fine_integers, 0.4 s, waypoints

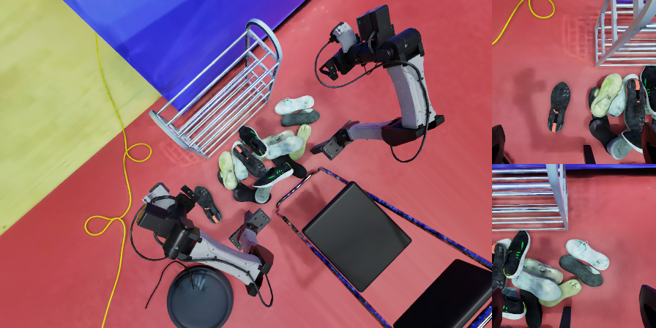R 276 -354 721, 48 0 -88, 0 -100 0, 98. L 308 378 700, 47 0 -88, 0 -100 0, 98. Camera 193 150 1432, 4 -4 -100, -70 -72 0
27629,-35354,72120,-30379,-1,-7806,9820,30778,37809,70037,30480,38,7574,9820

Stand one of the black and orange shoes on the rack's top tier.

27630,-35353,72121,-30379,-1,-7806,9820,35645,47911,58108,30221,-1541,6177,9820
